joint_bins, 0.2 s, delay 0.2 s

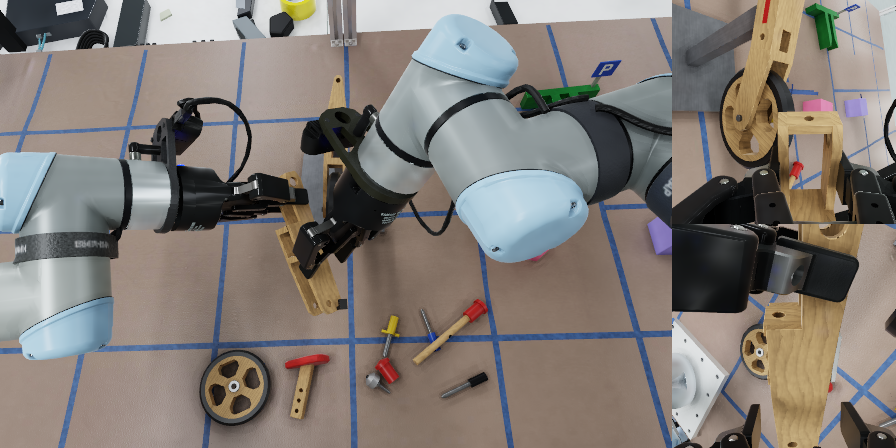R joints 108 -87 103 -100 -60 -18, 371 25 259, -25 44 -86, 50 -70 -51, 57. L joints -86 -84 -129 -39 39 -4, 457 68 263, 25 -76 -60, -13 -64 76, 37. Camera 179 -17 801, 41 4 -91, -2 -100 -6

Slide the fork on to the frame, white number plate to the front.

129 128 129 126 128 129 165 128 128 128 128 128 128 0
